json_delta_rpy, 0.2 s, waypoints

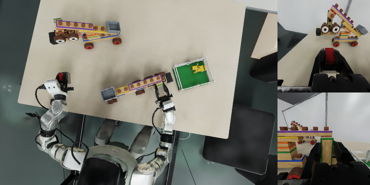R 382 -128 137, 81 53 26, 55 -84 1, 31. L 313 323 183, 89 34 -30, 37 -93 3, 20. Camera 268 -50 935, 7 1 -100, 25 -97 0

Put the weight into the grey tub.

{"right": {"position": {"x": 0.1, "y": 0.0, "z": 0.0}, "rotation": {"roll": 0.1, "pitch": -0.1, "yaw": -0.1}, "grip": 0.00}, "left": {"position": {"x": -1.0, "y": -11.8, "z": 50.3}, "rotation": {"roll": -1.9, "pitch": -3.3, "yaw": -10.8}, "grip": 0.00}}
